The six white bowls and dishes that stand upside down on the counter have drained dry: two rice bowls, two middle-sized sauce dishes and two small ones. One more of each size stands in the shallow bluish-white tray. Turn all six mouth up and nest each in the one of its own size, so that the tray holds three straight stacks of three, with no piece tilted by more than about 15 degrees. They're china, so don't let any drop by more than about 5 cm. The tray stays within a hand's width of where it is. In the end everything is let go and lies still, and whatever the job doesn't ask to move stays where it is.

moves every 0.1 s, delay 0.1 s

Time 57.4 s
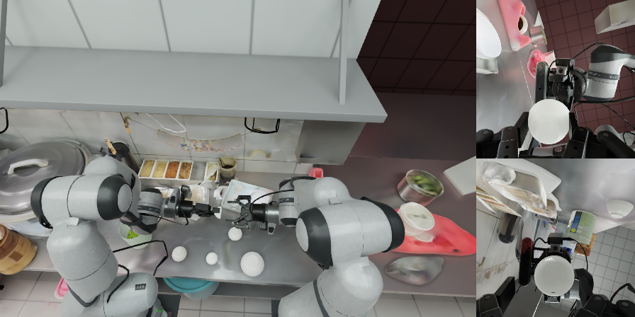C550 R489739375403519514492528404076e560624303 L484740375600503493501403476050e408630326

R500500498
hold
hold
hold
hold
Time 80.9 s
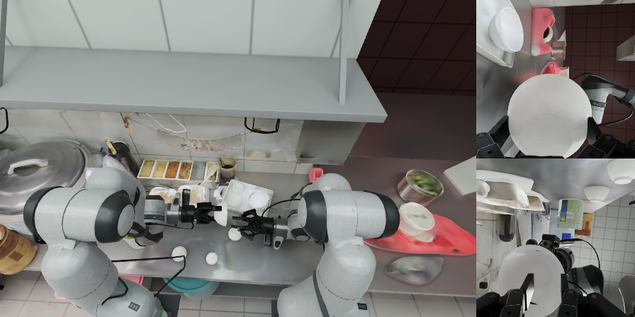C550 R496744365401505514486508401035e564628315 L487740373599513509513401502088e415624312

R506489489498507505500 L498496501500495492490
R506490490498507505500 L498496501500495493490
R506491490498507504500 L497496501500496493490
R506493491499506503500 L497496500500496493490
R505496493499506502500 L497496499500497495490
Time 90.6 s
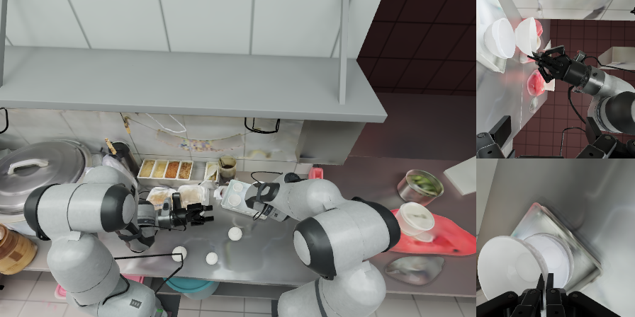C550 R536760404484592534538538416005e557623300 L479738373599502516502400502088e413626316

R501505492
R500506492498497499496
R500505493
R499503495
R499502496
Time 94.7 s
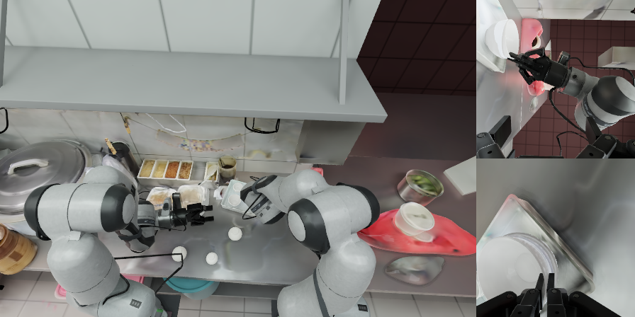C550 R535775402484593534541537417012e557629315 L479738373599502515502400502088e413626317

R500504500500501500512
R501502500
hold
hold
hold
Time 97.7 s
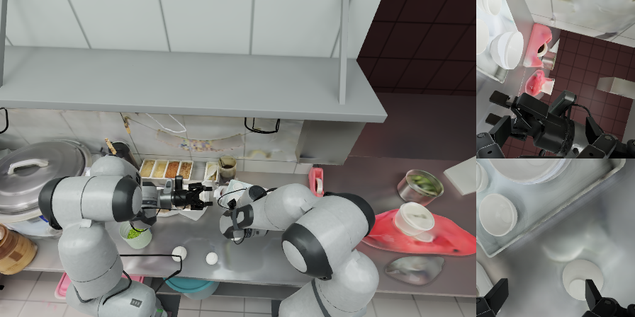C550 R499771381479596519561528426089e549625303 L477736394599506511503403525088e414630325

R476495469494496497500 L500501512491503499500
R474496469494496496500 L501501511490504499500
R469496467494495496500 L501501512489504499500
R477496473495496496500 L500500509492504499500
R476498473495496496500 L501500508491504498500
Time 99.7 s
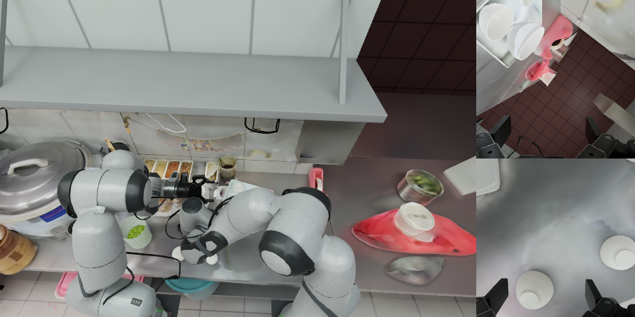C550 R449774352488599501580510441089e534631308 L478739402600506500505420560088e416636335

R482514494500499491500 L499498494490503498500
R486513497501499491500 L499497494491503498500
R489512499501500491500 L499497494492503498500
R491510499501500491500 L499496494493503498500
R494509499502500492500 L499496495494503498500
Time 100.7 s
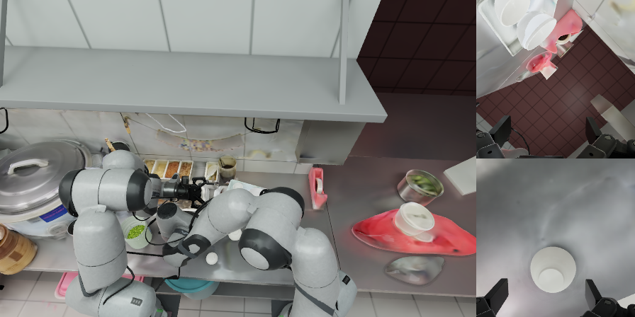C550 R434780347494600498583504445089e523639313 L478740399600505497505429570088e416637336

R505504501503501493500 L499496497496502499500
R507503502503501493500 L499496498497502499500
R509502503503501493500 L499496498498502499500
R511502504503501494500 L499496498498502499500
R511502504503501494500 L499496499
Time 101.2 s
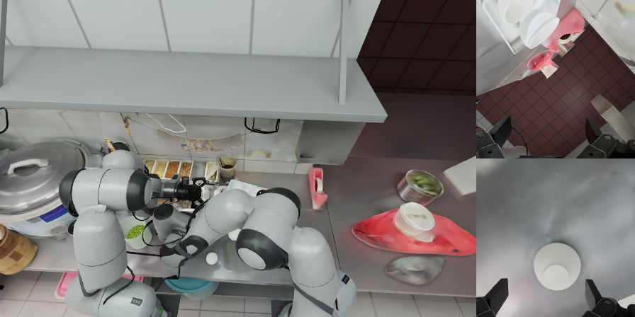C550 R432780347495600498584503445089e521640313 L478740398600504496506431572088e416637336

R511502503503501494500 L499497500
R509501502502502495500
R505499501501501497500
R503499500
R502499501
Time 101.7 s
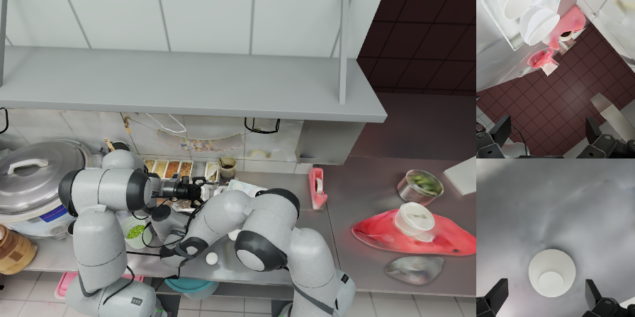C550 R435781347500600500583500445089e521641313 L478739398600504495506432573088e416637336

hold
hold
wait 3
R501510497
R501520496
R501526496
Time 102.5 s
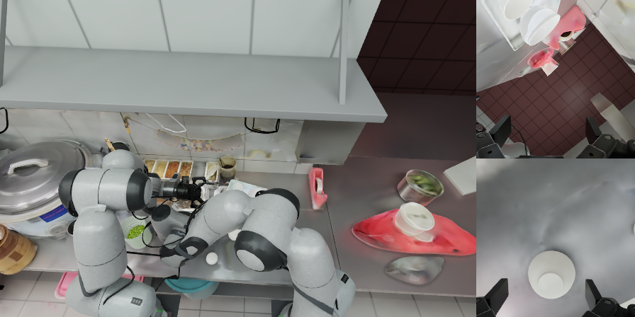C550 R435781348500600500583500445089e520641313 L478739398600504495506432573088e416637336

R500529496
R497524498
R495518500
R494511501
R493506501501501503500
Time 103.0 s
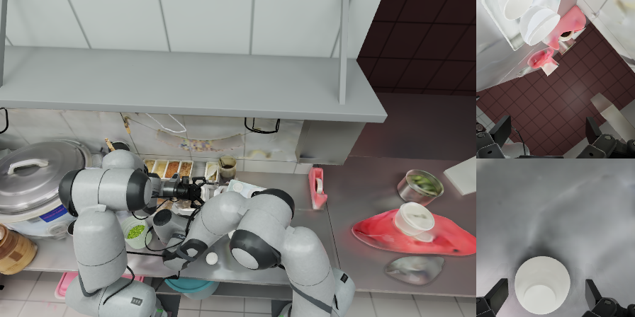C550 R437788346503600499583497445089e518644314 L478739398600504495506432573088e416637336

R492504501501501503500
R492504501501500503500
R494504501
R497504501
R499503501500500501460
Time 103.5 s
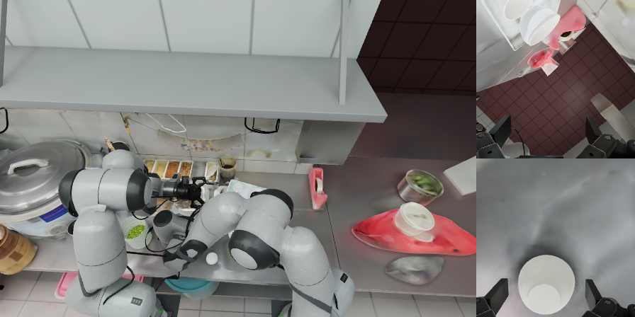C550 R435789346500600500583500445089e517644314 L478739398600504495506432573088e416637336

R500502501500500500460
R500500500500500500460
R500499500500500500460
R500499500500500500460
R500499500500500500460
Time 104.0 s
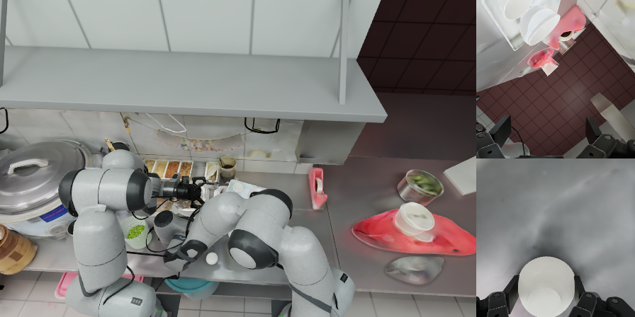C550 R435790347500600500583500445064e517645315 L478739398600504495506432573088e416637336

R500499500500500500460
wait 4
R500494499
R500489499
R500476499
R502464498
R508459500499499501490 L500500501499500500500
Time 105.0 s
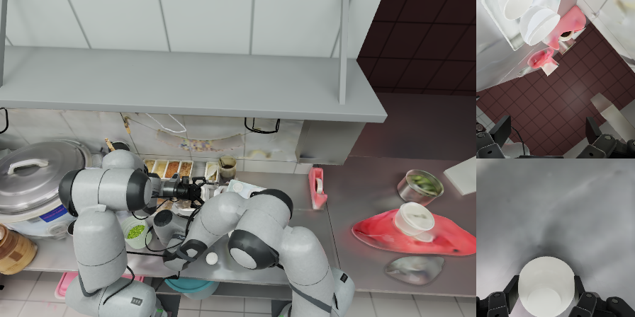C550 R434788347499600501583501445064e518644314 L478739398600504495506432573088e416637336

R515459500498498501490 L500499502497500500500
R524458503496496504490 L500498504495500500500
R533457504495494505490 L500497506492501500500
R535459503495494506490 L500497507491501501500
R538458504495493507490 L500497507490501501500
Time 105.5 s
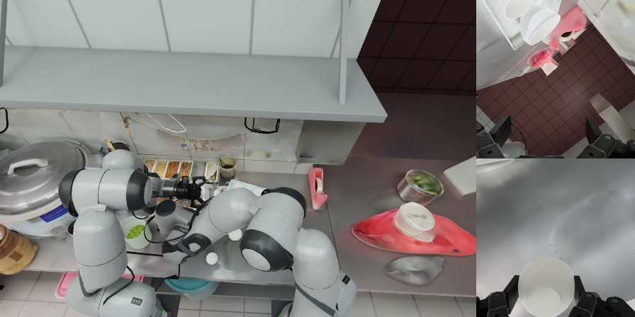C550 R435775351493600500585506447064e525637311 L478738399600504495506434575088e416637336

R538457503495493509490 L500498507490501501500
R537459503496493510490 L500499505490501501500
R538460505497492511490 L500499505490501501500
R540461507498492512490 L500499504489501502500
R534470503499494510490 L500499503491502502500
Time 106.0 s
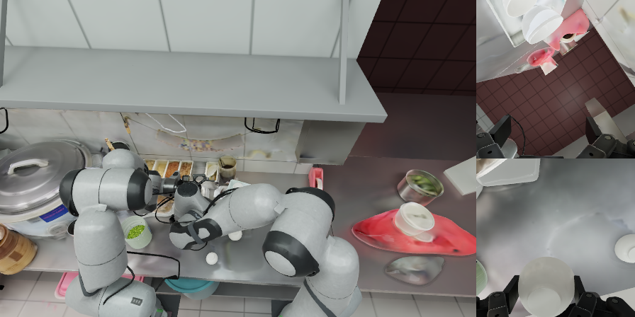C550 R444761356481598494587514453064e537629306 L478737401600504495507441581088e416638336

R536471505500494511490 L500499503491502502500
R537471505500494513490 L500500503490501502500
R531478502500495510490 L500501502492501502500
R534477505501495511490 L500501500491501502500
R536476505500495513490 L500501500491501502500
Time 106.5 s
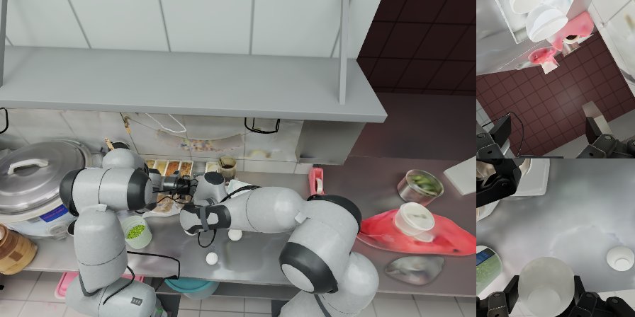C550 R453751362467594493586527457064e546624297 L478737402600505493508448585088e416638336

R540474507500494517490 L500501498489501502500
R544472511501494520490 L500500497488501502500
R545473513503495522490 L500500494487501502500
R543474512504495524490 L500499492487501502500
R538477510506496526490 L499498488487501501500
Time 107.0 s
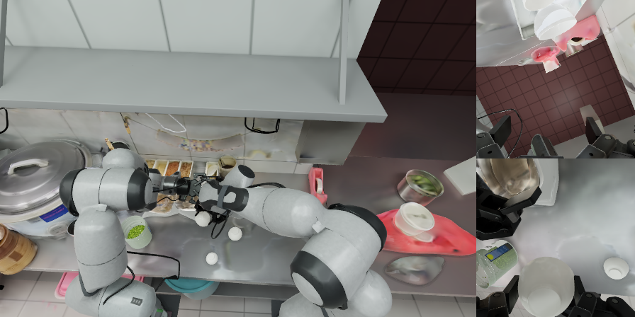C550 R466743369448585492581546462064e551622290 L478737402600505492509458590088e416638336

R534479509507496527490 L499497484486501500500
R528481508508498528490 L499495480486501499500
R524483507509499528490 L499494477486501498500
R519484506511500528490 L499492475486501498500
R516485506512501528490 L498491473485501497500
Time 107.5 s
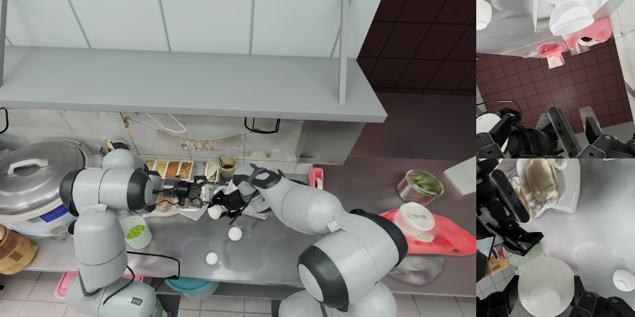C550 R477737374424565497563572469064e556621288 L478737397599503490510472595088e416638336

R512487505512502527490 L498489471485501497500
R509489506513503527490 L497488470485501496500
R506492506512503526490 L497487470486501496500
R505494506511503523490 L497487472488501496500
R504496506510504520490 L497488476489501497500
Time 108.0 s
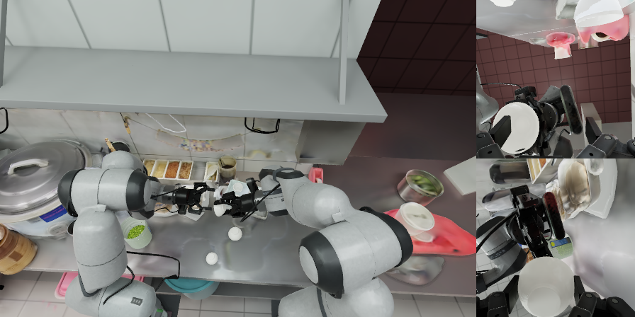C550 R480734376408538505537591479064e558621292 L478736388599496488512487598088e415637336

R503496505508504514490 L497489483492500498500
R502496505507504512490 L498490485493500498500
R501494504506503511490 L498490486494500499500
R501493504506503512490 L498490486494500499500
R503494505506504512490 L498490486494501498500
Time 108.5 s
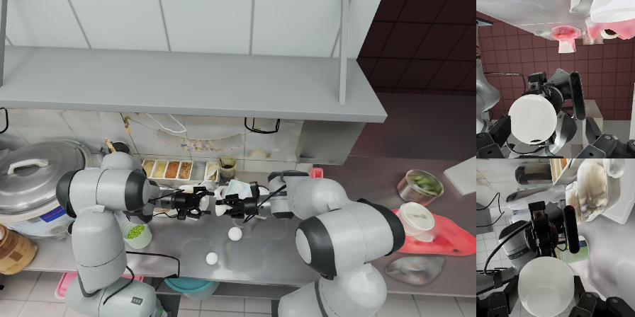C550 R480734377403524508523596486064e558623300 L478735383599492487512494599088e415637335

R503495505506505512490 L498489486494501498500
R504496505506505511490 L498490487494501498500
R504496504505504508490 L498491489495500499500
R504496504504504506490 L498492492496500500500
R503494505503504504490 L498493494497500500500
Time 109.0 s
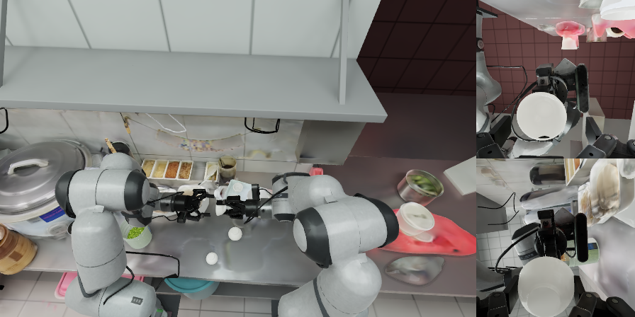C550 R480734377401514510513599490064e558624305 L478734380599490487513498599088e415637335

R503493505503504504490 L499492495
R503493504503503503490 L499492496
R503495502502503503490 L499492496
R503497501 L499493496
R501499499 L500495497
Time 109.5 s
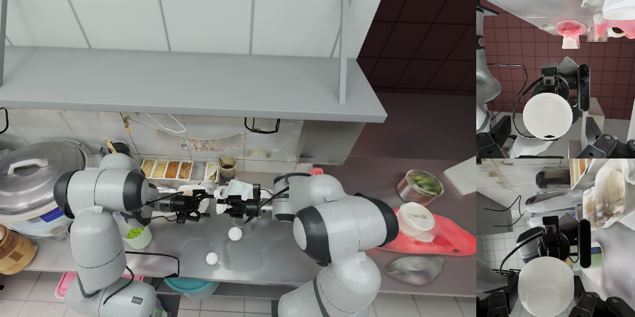C550 R481732378401511512510599492064e559625305 L478733380599489487513500599088e414636334

L500498498
R499500498
R498499499 L501503500
L501504501
L501504501
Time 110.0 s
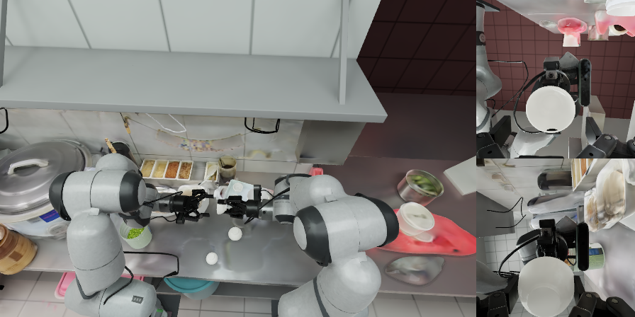C550 R481732378401510513509599492064e559625305 L477731379598489487513501599088e413635333

L501503501
L500502501
L500502501
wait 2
L510500500
L520499498500502499500
L524498498
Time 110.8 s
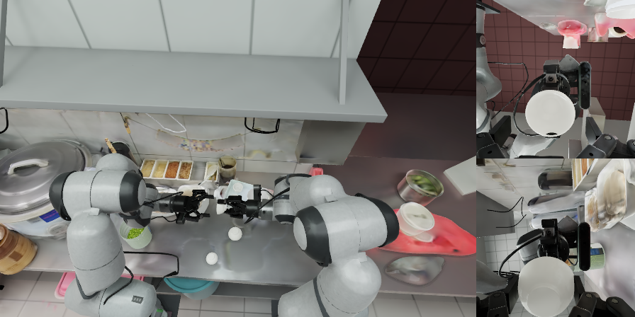C550 R481732378401510513509599492064e559625305 L478732378599489487514501599088e413635333

L525497500
L520498503
L514498505
L508498506
L505497506
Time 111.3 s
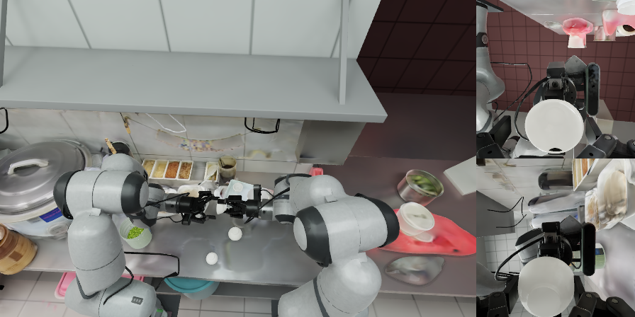C550 R481732378401510513509599492064e559624305 L485732376598489483517501599088e415635333

L504497506
L504497506
L504498505
L503499503
L501499501500500500460
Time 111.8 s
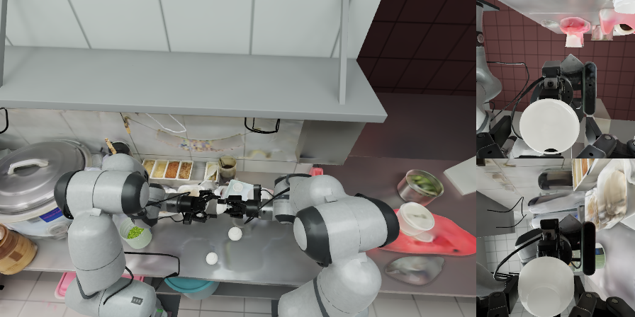C550 R481732378401510513509599492064e559624305 L486732377598488485515500599088e416635333

L500500501500500500460
L499500501500500500460
L499500501500500500460
L499500500500500500460
L499500500500500500460
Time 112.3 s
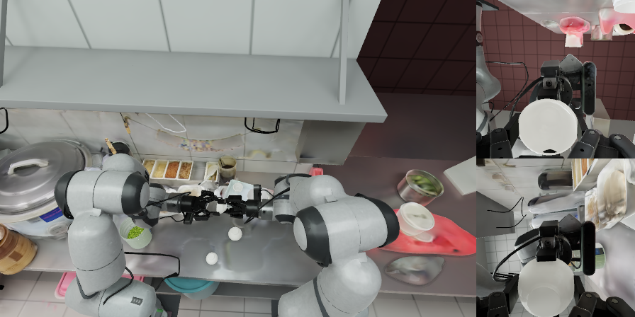C550 R481732378401510513509599492064e559624305 L486731378598488485515500599067e416635332

L499500500500500500460
hold
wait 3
R500501500500499499525
R500501500500499499525
R500501500500499499525
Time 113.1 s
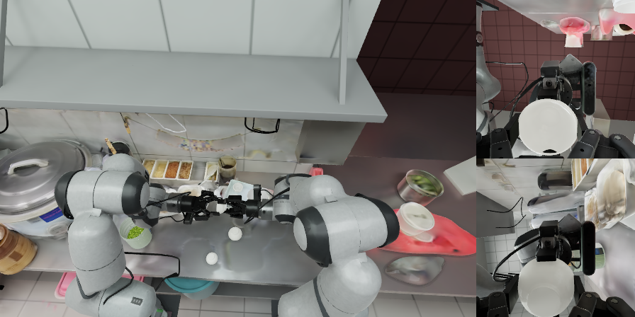C550 R481732378401510513509599492068e559624305 L486732378598489485515500599067e416635332

R500500500500499500517
R500499499500499500507
hold
hold
hold
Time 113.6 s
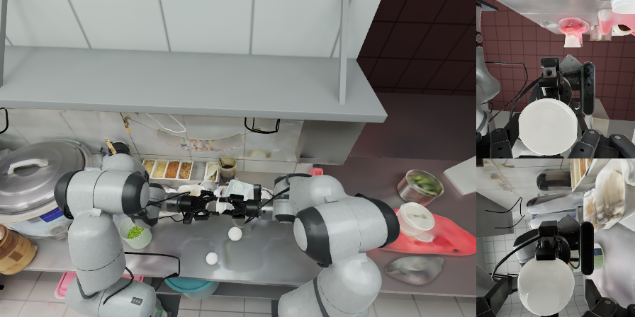C550 R481732378402511513510599492088e559624305 L486732378598489486514500599067e416635332

hold
hold
hold
hold
R506499499 L496500500
R512498499 L493500500
